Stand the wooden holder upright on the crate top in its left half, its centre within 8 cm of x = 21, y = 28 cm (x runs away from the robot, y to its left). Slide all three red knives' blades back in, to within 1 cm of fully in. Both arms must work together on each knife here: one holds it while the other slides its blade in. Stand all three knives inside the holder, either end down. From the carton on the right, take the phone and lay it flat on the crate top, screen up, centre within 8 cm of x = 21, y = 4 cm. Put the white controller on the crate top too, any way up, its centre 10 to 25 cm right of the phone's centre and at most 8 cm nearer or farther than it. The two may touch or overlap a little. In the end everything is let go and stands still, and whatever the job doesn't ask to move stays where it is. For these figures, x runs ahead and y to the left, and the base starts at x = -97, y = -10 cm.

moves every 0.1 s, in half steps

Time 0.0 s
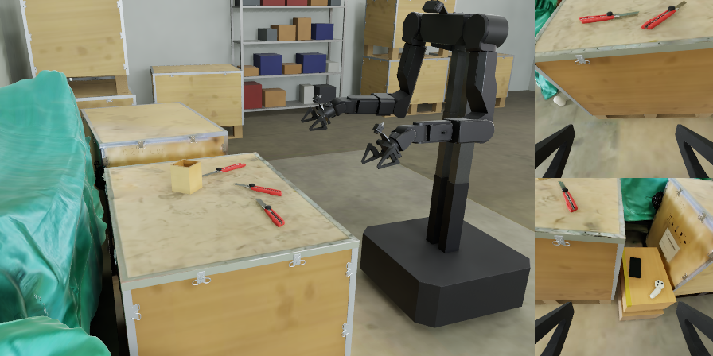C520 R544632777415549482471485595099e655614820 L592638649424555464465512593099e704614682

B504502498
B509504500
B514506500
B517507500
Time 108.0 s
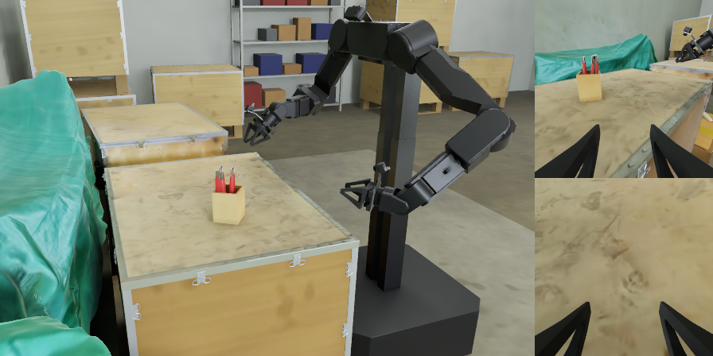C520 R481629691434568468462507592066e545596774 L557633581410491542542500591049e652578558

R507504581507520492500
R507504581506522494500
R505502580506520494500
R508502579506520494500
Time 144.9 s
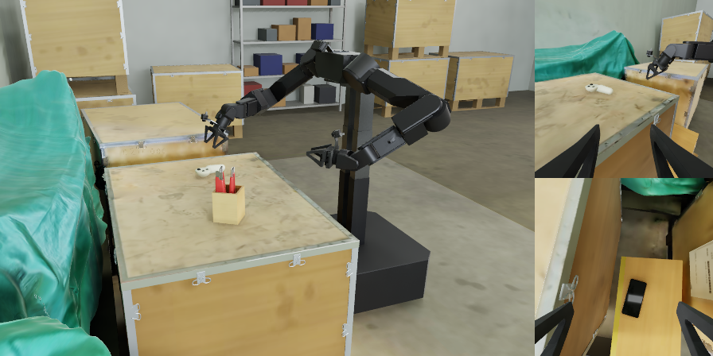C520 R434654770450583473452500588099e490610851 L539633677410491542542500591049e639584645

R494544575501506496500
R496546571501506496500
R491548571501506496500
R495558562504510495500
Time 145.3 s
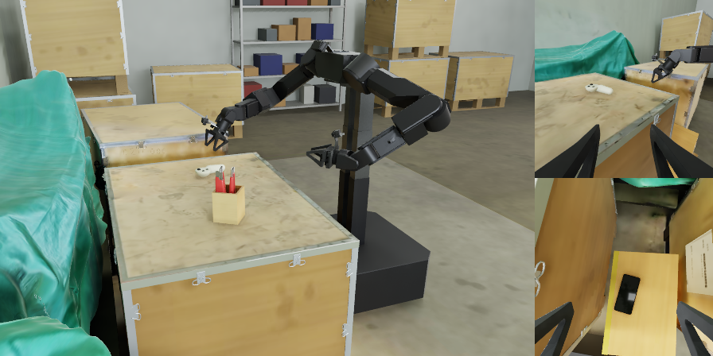C520 R433661780451583474453501588099e494611858 L539633677410491542542500591049e639584645

R496566554504510495500
R504576531504508495500
R507584522505510493500
R512588509503510492500
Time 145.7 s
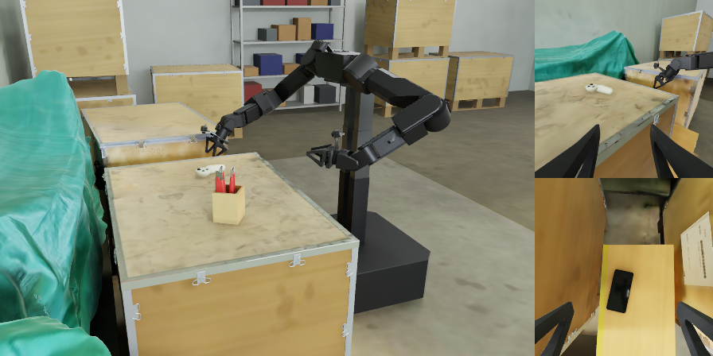C520 R432673785451584478458500591099e496614857 L539633677410491542542500591049e639584645

R514590503503510492500
R514590509505510493500
R513592511505510493500
R516592510505510493500
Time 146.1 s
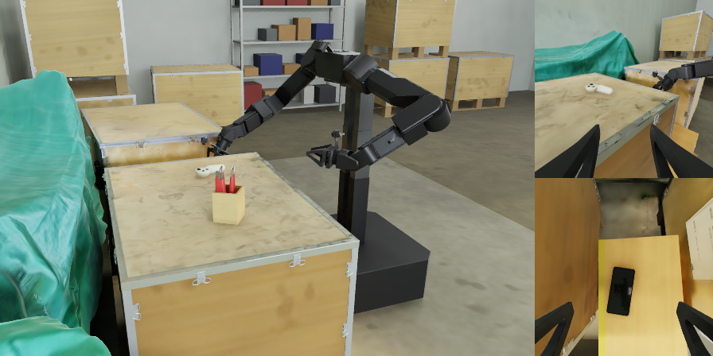C520 R432686785452586481464500593099e498620851 L539633677410491542542500591049e639584645

R517596511505510491500
R518596509503508491500
R516594510503508492500
R515594512505508493500
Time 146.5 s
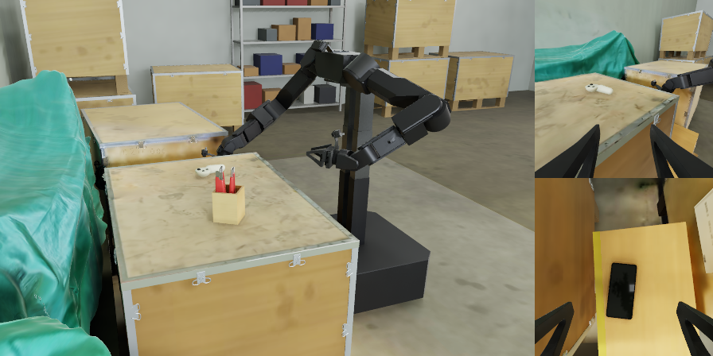C520 R433701784453587484468501595099e499626844 L539633677410491542542500591049e639584644

R515594512505508491500
R516594510505510493500
R513592511505510493500e515532448
R515594512503508492500
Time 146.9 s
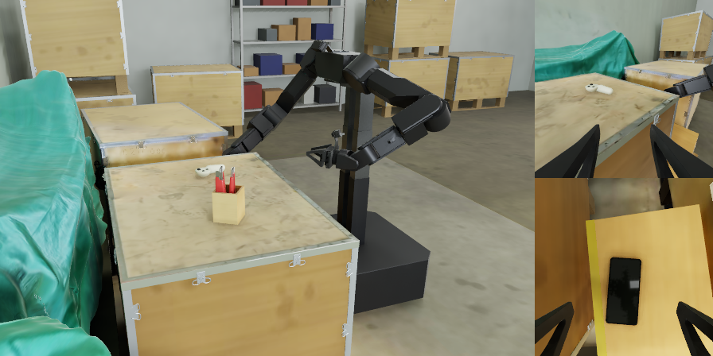C520 R434716782455588486471501596099e500630834 L540633677410491542542500591049e639584644

R512592515505510493500
R511592523507512492500
R504584518504512495500
R496558516503510497500 L500486500
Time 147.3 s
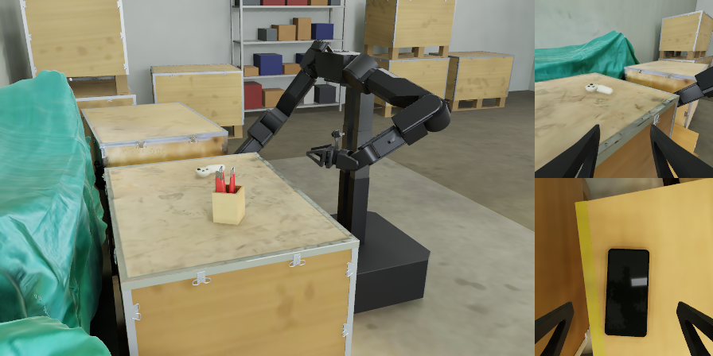C520 R436731781457589487474501597099e500632819 L540633676409491541541500591049e639583644

R500548523506510496500 L500502500
R501538526506508496500e490502452 L499488504
R506532530508510495500e497518490 L497498501
R503530516 L500508506
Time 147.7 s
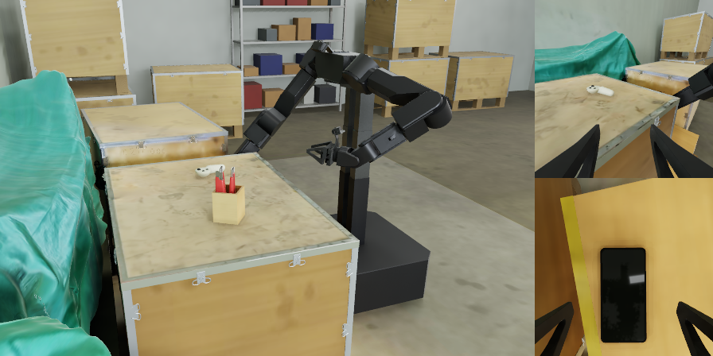C520 R434735783457590491479500598099e497630808 L540631676409492541541499591049e639581643

R506532506 L499524504
R508530503 L499520502
R509530499 L500500500
R510530502 L500500500
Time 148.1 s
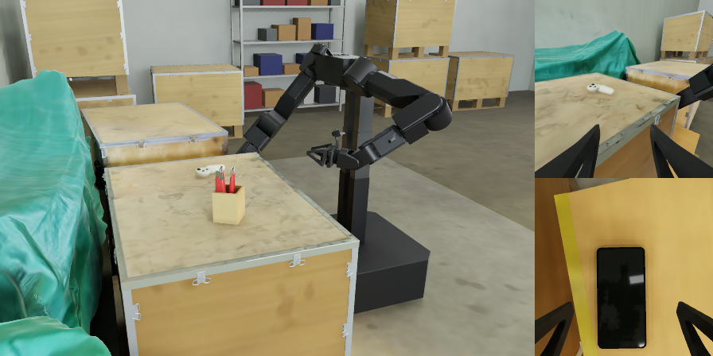C520 R434738783457590491479500598099e497633808 L540632676409492541541499591049e639582643

R509530503 L501510504
R508528503 L497502501
R508528503 L497502501
R509526505 L499506504
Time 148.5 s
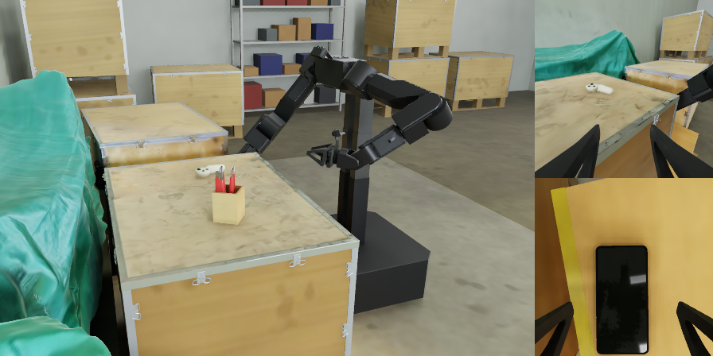C520 R435741783457590490479500598099e497636808 L540633676409492541542500591049e638582642

R509526505501500498500 L497508501
R506522506e501520498 L498500499
R497516503e502524511 L498502499
R497522497 L499504504
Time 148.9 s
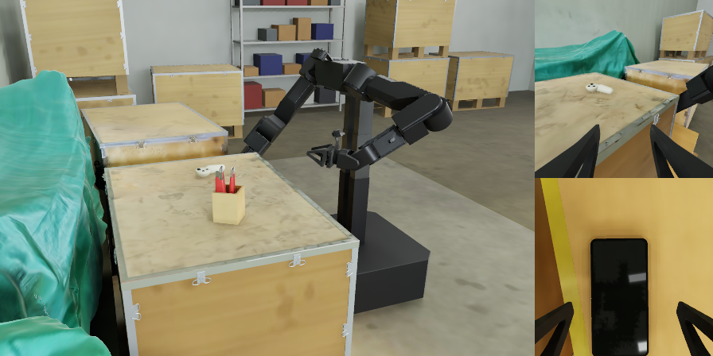C520 R436744784458591492479499598099e497638806 L540633676409492541541500591049e638583642

R499522497 L497500501
R503522499 L499504502
R502516501 L497506501
R502518501 L499506502
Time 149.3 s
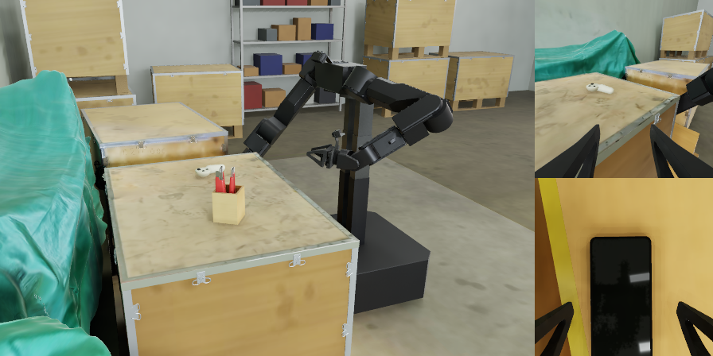C520 R436747783459591491479500598099e497641807 L540633676409492541541500591049e639584642

R499518502
R501522504
R501520504
R501518503 L500504500
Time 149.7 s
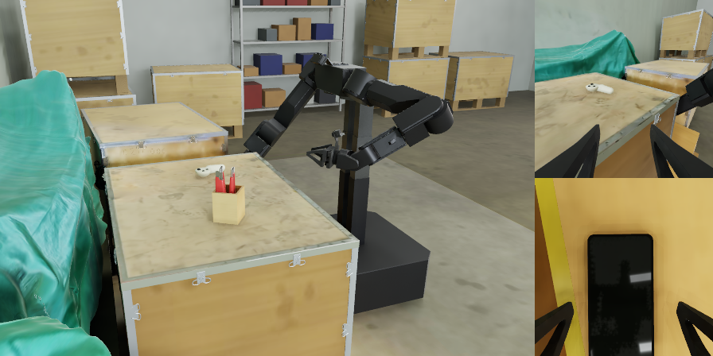C520 R436749784458591491479500598099e497643806 L540633676409492542542500591049e640584643

R499516502e496510488
R500510500e496506488
R499506502
R501504503
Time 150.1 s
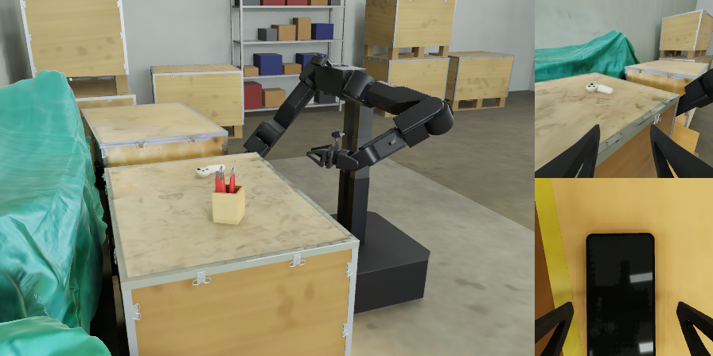C520 R436750784458590491479500598099e497643805 L540633676409492542542500591049e640585643

R501504503
R501504503
R501504503
R502504501
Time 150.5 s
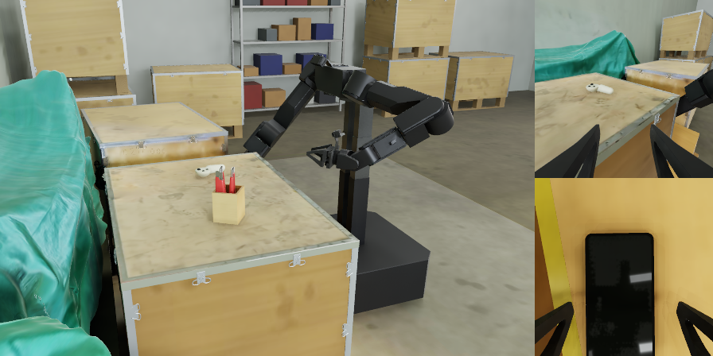C520 R436750784458590491479500598099e497643805 L540633676409492541542500591049e640585643

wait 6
R501508498
R501512498
R502518494
R502522494 L500506500
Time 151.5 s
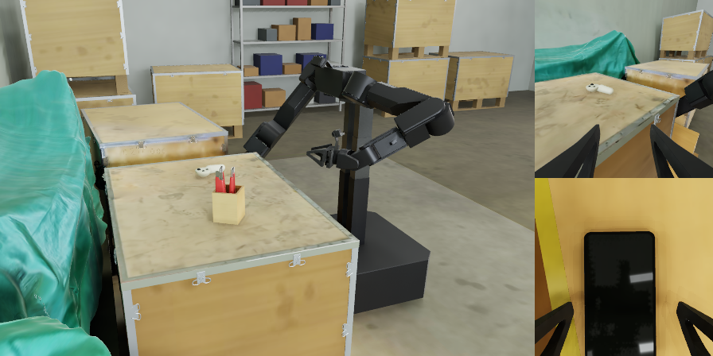C520 R436752784458590491479500598099e497645805 L540633676409492541542500591049e642586644

R502520494 L500504500
R501520496 L499504502
R501518496
R502518494
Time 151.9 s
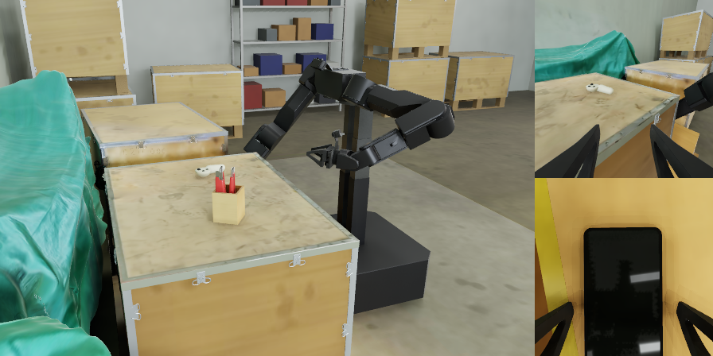C520 R436754783458590491479500598099e497647804 L540633676409492541542500591049e643589645

R502518494
R499516496
R501512498
R500508500
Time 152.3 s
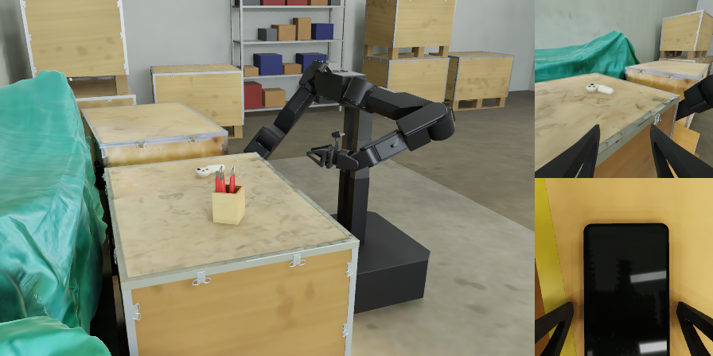C520 R436756782458591491479500598099e497649804 L540633676409491541542500591049e644590646

hold
hold
R498502499500498500465
R496500499500498500465
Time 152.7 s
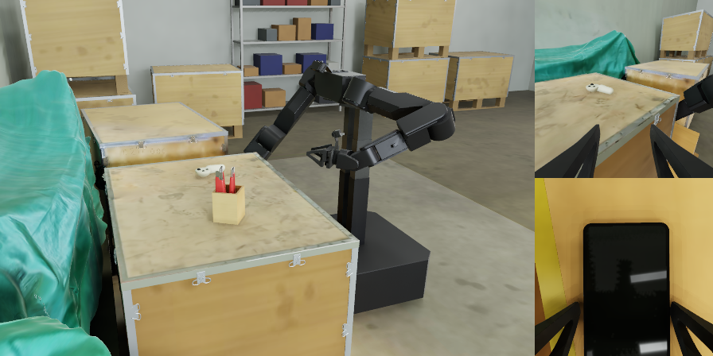C520 R436757782458591491479500598082e497649804 L540633676409492541542500591049e645590646

R498502499500500500478
R498502499500500500488
R498502499500500500488
R498502499500500500488
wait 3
R498500499e501504504
R497498497e502508518
R495492496500498500490e506516536
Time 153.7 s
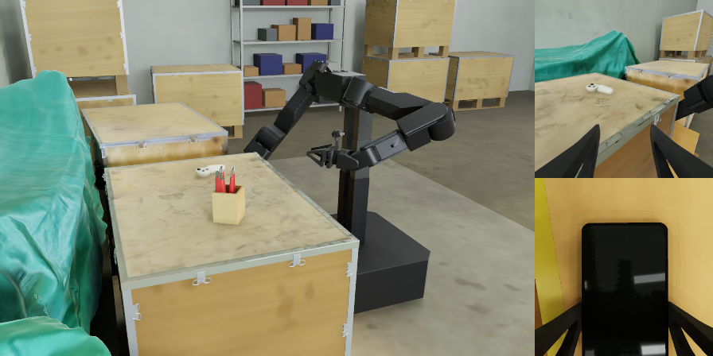C520 R436756782459591492480499598078e497650806 L540633676409492541542500591049e645590646

R493484489492504499490e510518555
R491476495505486504490e514522567
R496466488e518522568
R497456478490498503490e520520569
